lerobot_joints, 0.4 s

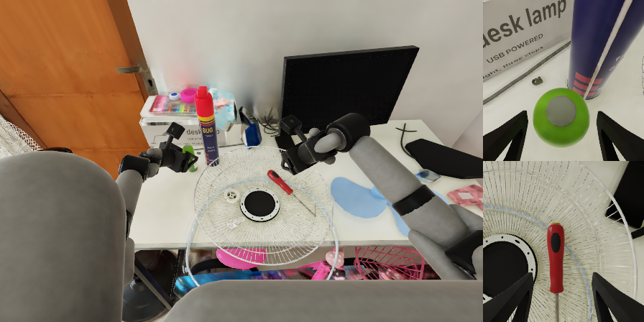R joints -13 24 -25 -115 26 73 -2, 549 -69 139, 46 31 -83, 57 -82 1, 51. L joints -11 23 1 -76 2 18 -44, 649 260 73, 66 -48 -58, -58 -81 1, 61. Torso joints 638. Base. Camera 64 58 645, 70 2 -72, 1 -100 -3
{"right_j1.pos": -13.4, "right_j2.pos": 24.3, "right_j3.pos": -24.7, "right_j4.pos": -115.0, "right_j5.pos": 26.1, "right_j6.pos": 73.0, "right_j7.pos": -2.1, "right_grip.pos": 57, "left_j1.pos": -11.2, "left_j2.pos": 23.2, "left_j3.pos": 0.8, "left_j4.pos": -75.6, "left_j5.pos": 2.0, "left_j6.pos": 17.8, "left_j7.pos": -44.3, "left_grip.pos": 68, "t1.pos": 638.0, "forward.pos": 0.0, "left.pos": 0.0, "turn_left.pos": 0.0}

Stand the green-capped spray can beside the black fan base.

{"right_j1.pos": -13.4, "right_j2.pos": 24.4, "right_j3.pos": -24.6, "right_j4.pos": -115.0, "right_j5.pos": 26.2, "right_j6.pos": 72.9, "right_j7.pos": -2.1, "right_grip.pos": 59, "left_j1.pos": -11.2, "left_j2.pos": 23.0, "left_j3.pos": 0.8, "left_j4.pos": -75.5, "left_j5.pos": 1.9, "left_j6.pos": 17.7, "left_j7.pos": -44.2, "left_grip.pos": 22, "t1.pos": 638.0, "forward.pos": 0.0, "left.pos": 0.0, "turn_left.pos": 0.0}
